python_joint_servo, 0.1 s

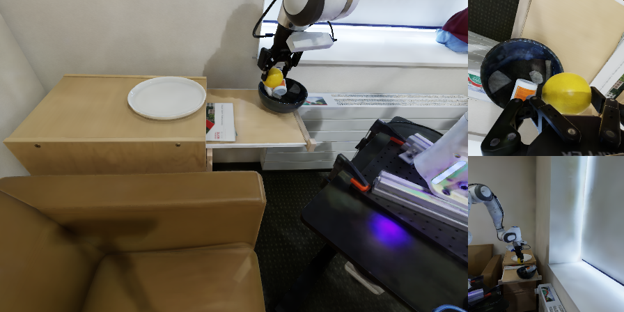R joints 17 19 -13 -140 15 167 7, 522 12 144, 16 0 -99, 31 95 5, 70. Camera 102 619 503, 48 -51 -71, -68 -73 6
arm.servo_j([0.295, 0.323, -0.226, -2.446, 0.270, 2.913, 0.118])
arm.gripper.move(0.070)

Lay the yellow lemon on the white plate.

arm.servo_j([0.366, 0.368, -0.251, -2.365, 0.244, 2.883, 0.207])
arm.gripper.move(0.030)
